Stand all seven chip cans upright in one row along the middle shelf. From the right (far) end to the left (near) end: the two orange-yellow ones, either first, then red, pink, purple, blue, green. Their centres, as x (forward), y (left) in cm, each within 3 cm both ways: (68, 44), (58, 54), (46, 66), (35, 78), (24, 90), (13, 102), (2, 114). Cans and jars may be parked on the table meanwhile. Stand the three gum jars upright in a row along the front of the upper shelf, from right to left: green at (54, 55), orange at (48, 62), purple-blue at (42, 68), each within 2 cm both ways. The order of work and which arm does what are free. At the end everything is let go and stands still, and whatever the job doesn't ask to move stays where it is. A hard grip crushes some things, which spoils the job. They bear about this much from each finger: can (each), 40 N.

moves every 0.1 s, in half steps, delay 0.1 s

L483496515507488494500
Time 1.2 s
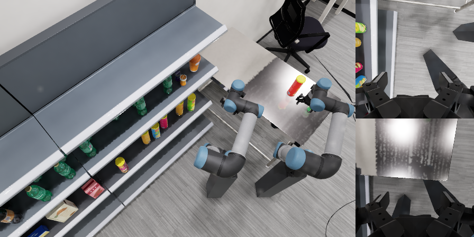C562 R712882471501600501576499435085 L585887469497600497577501437085

L466494528512476490500
L439490549523460485500
L427490558529452484500
L417490565533444484500
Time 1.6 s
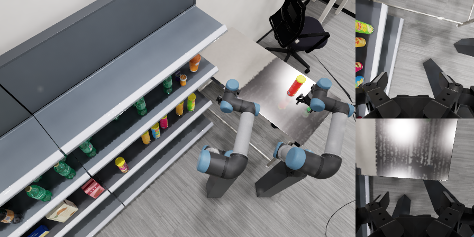C562 R712882471501600501576499435085 L576885477504599510589501454085

L415490566534444486500
L414492564535444490500
L414492564535444492500
L414492564536444496495
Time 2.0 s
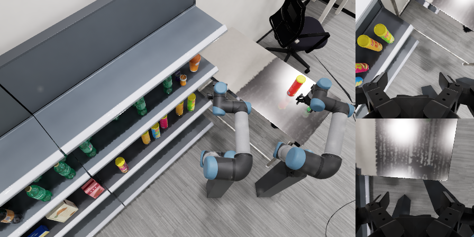C562 R712882471501600501576499435085 L561882490503594535599501488085

L412492564537444498495
L412492564537444504494
L412492563535444507500
L412492563534444511500
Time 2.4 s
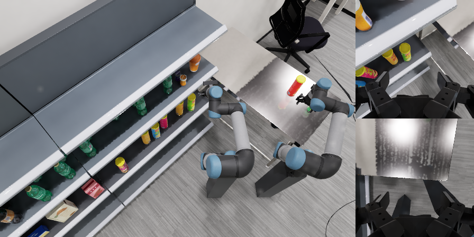C562 R712882471501600501576499435085 L545879502486582555597500524079

L412492563534444511500
L414492562532444516500
L414490562530444518500
L424494555524452520500
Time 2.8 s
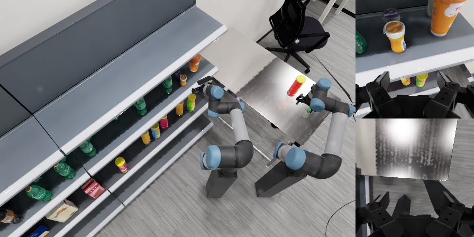C562 R712882471501600501576499435085 L529876514458567561583500556079

L435494548521458517500
L466498526512478511500
L486500510505490505500
hold
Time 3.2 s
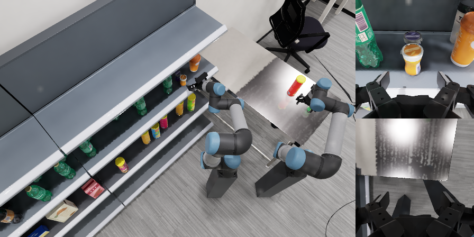C562 R712882471501600501576499435085 L520874520442557559571500570079

L502504499
L502504499
L502504499
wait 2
L485518513
L468534528
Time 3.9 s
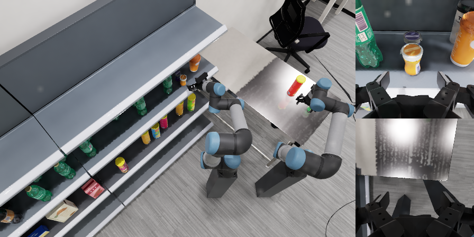C562 R712882471501600501576499435085 L519876521442557558571500570079

L452548543
L449550546
L450548545
L456542542
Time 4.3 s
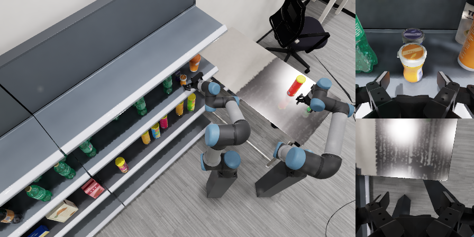C562 R712882471501600501576499435085 L512884528442557558571500570079

L466530533
L474520524
L487506512500500500460
L493498506500500500460
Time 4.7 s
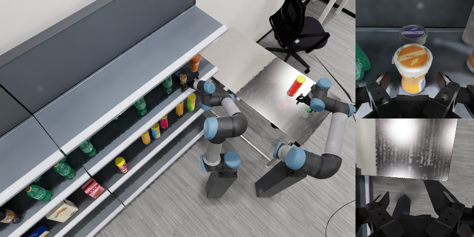C562 R712882471501600501576499435085 L507889533442557558571500570077

L499492502500500500460
L498490501500500500460
L498490501500500500460
L498488501502500499460
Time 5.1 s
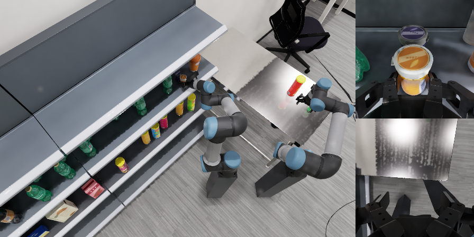C562 R712882471501600501576499435085 L507889533442558558571501570041

L498482501502500499460
L498478501502500499460
L498464501
L498454501
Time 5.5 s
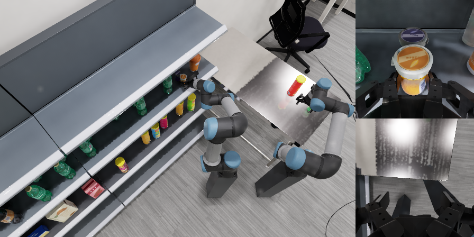C562 R712882471501600501576499435085 L507887533442558558571501570041

L498462501
L498478501
L498492501
L498492501
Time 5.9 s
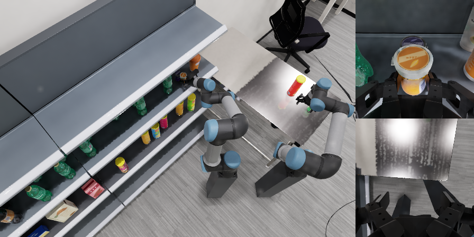C562 R712882471501600501576499435085 L507883533442558558571500570041

L498492501
L498492501
L500494500
hold
hold
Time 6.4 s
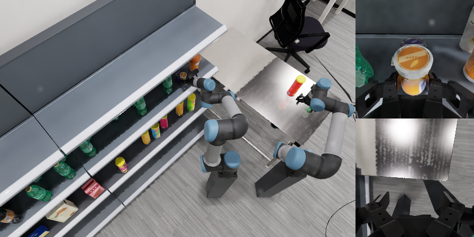C562 R712882471501600501576499435085 L507882533442558558571500570041

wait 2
L487500475500494500490
L473500449500486500490
L456500417500474500490
L449500402500468500490
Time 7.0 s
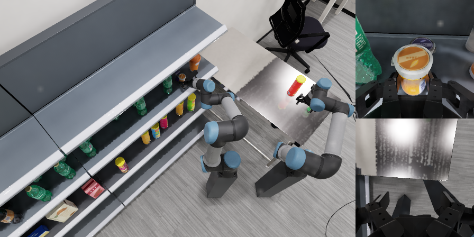C562 R712882471501600501576499435085 L503882526438557554566500576041

L449506402500470500490
L456514413500474500490
L472530444498484501490
L484540467498490501490
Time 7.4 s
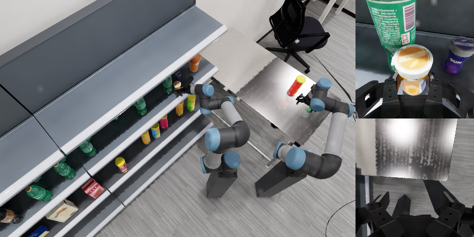C562 R712882471501600501576499435085 L494884510430557542552500586041

L495532489
L498518494
L499508498
L499508498
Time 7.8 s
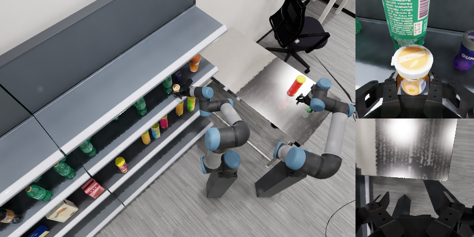C562 R712882471501600501576499435085 L494887509429557542551500586041

L499506498
hold
hold
hold
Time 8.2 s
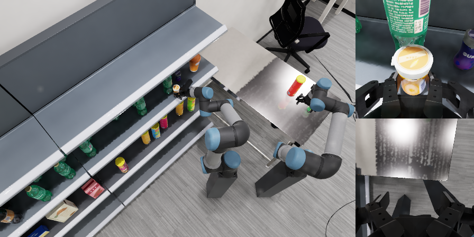C562 R712882471501600501576499435085 L494887509429557541551500586041

hold
L495502504
L489502505
L488504508
L491504507
L495504505
L499504502
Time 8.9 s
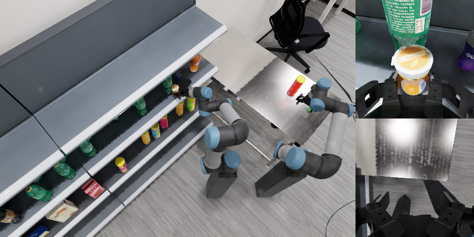C562 R712882471501600501576499435085 L492889510429558541550501586041

hold
hold
hold
hold
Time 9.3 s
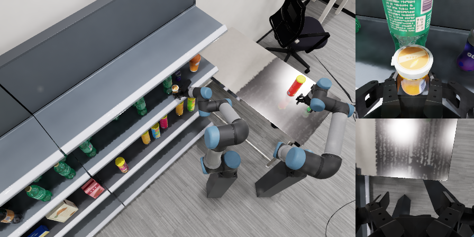C562 R712882471501600501576499435085 L492889510429558541551500586041

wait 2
L501498502500500500530
L501500502500500500530
L501498502500500500530
L500498500500500500522
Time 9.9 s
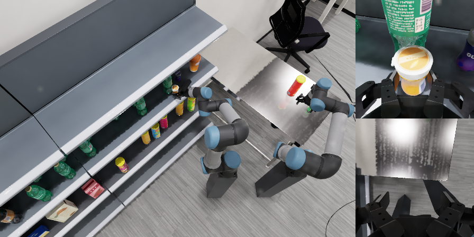C562 R712882471501600501576499435085 L492889510429558541551500586060

L527478484500500500510
L551456469
L577438478502502499500
L580436498
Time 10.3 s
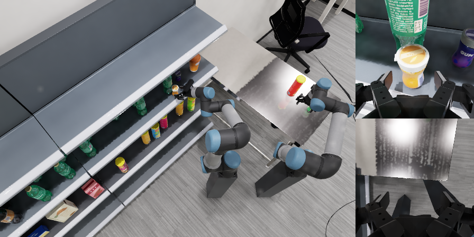C562 R712882471501600501576499435085 L499883506429558541551500586070

L571450561502508499500
L556462609500510500500
L540478632500512500506
L536482619500510500506
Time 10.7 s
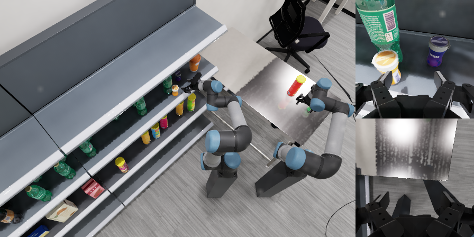C562 R712882471501600501576499435085 L511875525432558546556500583073

L520490569500508500506
L509496531
hold
hold
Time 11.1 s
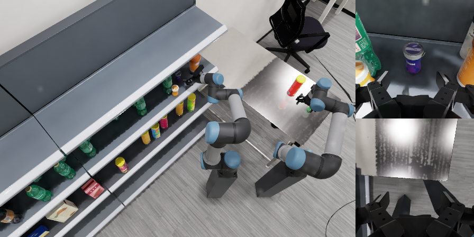C562 R712882471501600501576499435085 L513874531434558548558500581076

hold
L480518512
L462534525
L443550539
L438554545
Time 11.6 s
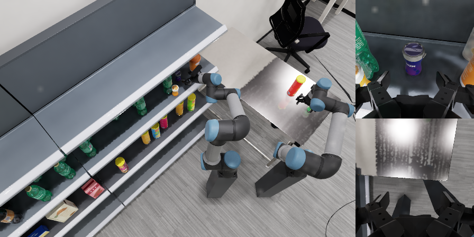C562 R712882471501600501576499435085 L508879535434558548558500581076

L440552544
L443548539
L456536529
L467528522
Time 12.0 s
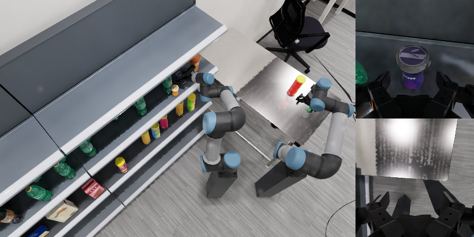C562 R712882471501600501576499435085 L498888542434558548558500581076

L484510511501498502460
L493500504501498502460
L498494501500498500460
L500494500500500500460
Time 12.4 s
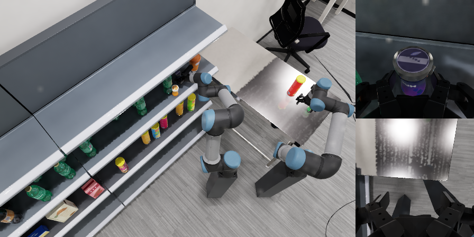C562 R712882471501600501576499435085 L496889543433557547558500582042

L500492500500500500460
L499490498500500500460
L498486501502500499460
L498480501502500499460
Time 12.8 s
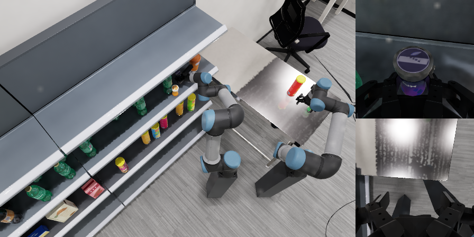C562 R712882471501600501576499435085 L496889543433558547558501582041

L498466501
L499454498
L499462498
L499480498
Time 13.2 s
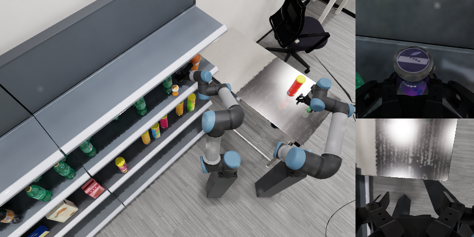C562 R712882471501600501576499435085 L496883543433558547558500582041

L499492498
L499492498
L499494498
L500494500
L500496500
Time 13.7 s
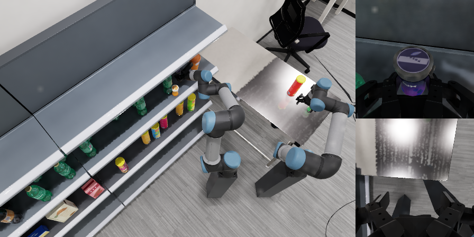C562 R712882471501600501576499435085 L496883543433558547558500582041

hold
hold
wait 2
L523498477500504500490
L545496454500508500490
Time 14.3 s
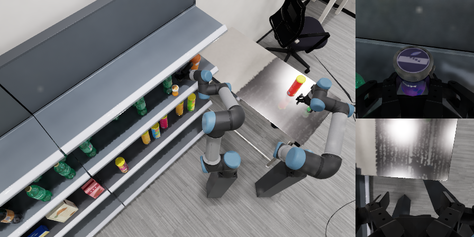C562 R712882471501600501576499435085 L496882543433557548558500581041

L578492422500516500490
L594490407500518500490
L595490388500522500490
L584490380500522500490
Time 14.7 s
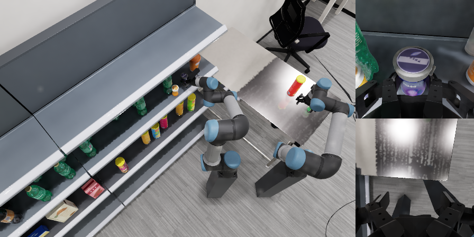C562 R712882471501600501576499435085 L512881526439557554566500575041

L536492371500526500490
L496492368500526500490
L442496375498524501490
L415498385498522501490
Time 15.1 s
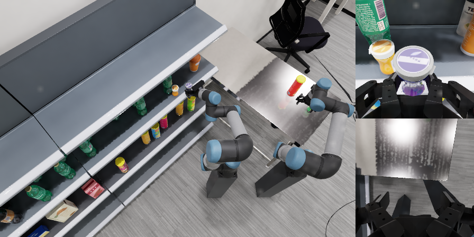C562 R712882471501600501576499435085 L511878500449557564578500563041

L390502405498522501490
L384504414500522500490
L376508460500522500490
L373512499500524500490
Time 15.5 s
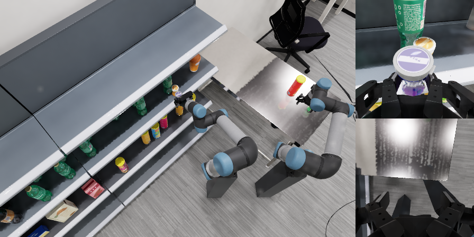C562 R712882471501600501576499435085 L493878487457557570585500553041

L387520542500522500490
L408526557500518500490
L446538551500510500490
L469548530
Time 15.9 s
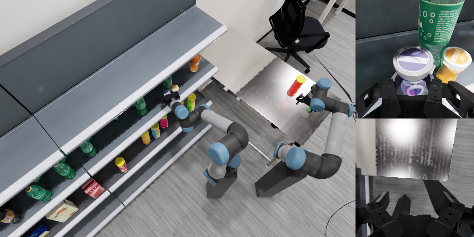C562 R712882471501600501576499435085 L475883496465557575591500542041

L491544511
L495532504
L500520500
L500518500
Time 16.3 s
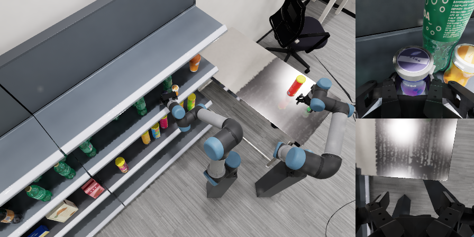C562 R712882471501600501576499435085 L474887497465556575591500542041

L500514500
L500512500
L500510500
L500508500
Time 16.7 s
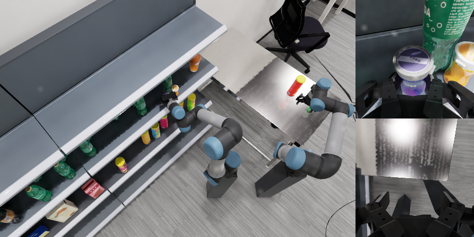C562 R712882471501600501576499435085 L474888497465557575591500542041

L500506500
hold
hold
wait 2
L500502500498500501530
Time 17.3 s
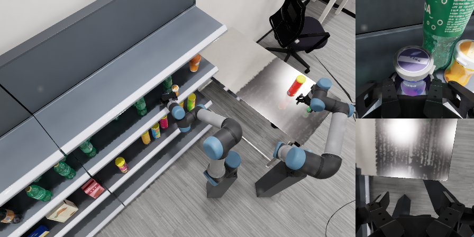C562 R712882471501600501576499435085 L474889497465557575591500542041

L500502500498500501530
L500500500500500500530
L501496502500500500522
L514480477500500500509
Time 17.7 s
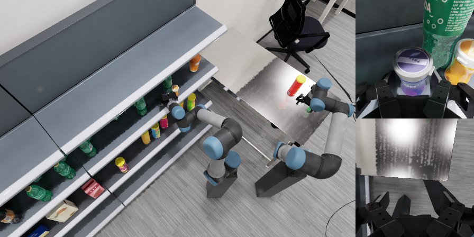C562 R712882471501600501576499435085 L474889497466557574591500542070

L529464450
L568452431502498501500
L597454431502496501500
L629470441502492501500
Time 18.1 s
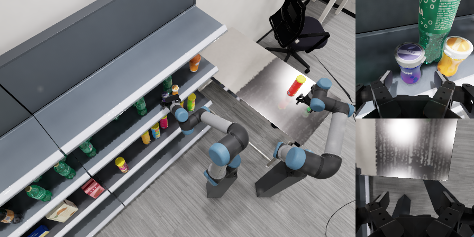C562 R712882471501600501576499435085 L484883487465557574590500543070

L640480450502490501500
L644514472502488501504
L638534488502488501500
L612578520502488501506
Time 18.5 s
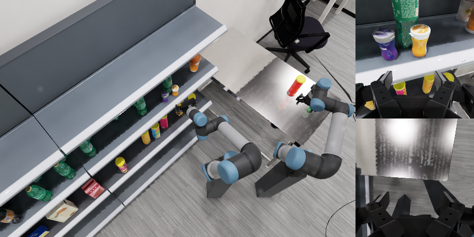C562 R712882471501600501576499435085 L510884480459556572587500549074

L585602542505488503500
L555626563504490501500
L544630568502490501500
L537634571501490502500
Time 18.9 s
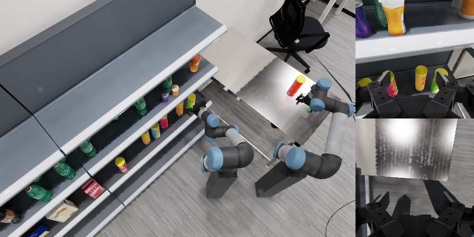C562 R712882471501600501576499435085 L522904490454554570583500555076

L539634570501490502500
L537632571502490501500
L537632571502490499500
L537632573502490501505
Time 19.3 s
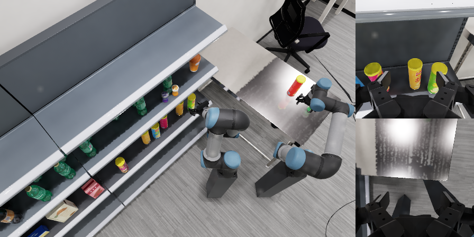C562 R712882471501600501576499435085 L529931504448553567579500561076

L537632573502490501505
L538630576502490501506
L538626581502490501500
L538622591502490501500
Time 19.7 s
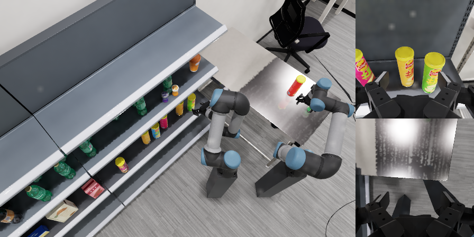C562 R712882471501600501576499435085 L535952516444552565576500566082

L538616595502490501500
L533598588502492501500
L531584579502492501500
L518546547
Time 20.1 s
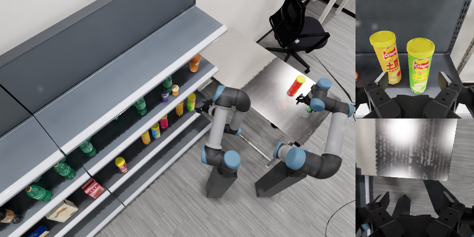C562 R712882471501600501576499435085 L541971532440550562572500570082

L508520523
hold
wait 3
L480506518
L460512536
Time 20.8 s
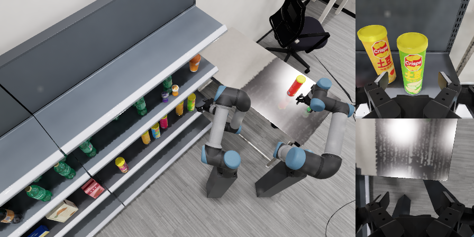C562 R712882471501600501576499435085 L542974535439550562571500570082

L440520552
L435522558
L437522557
L443520554
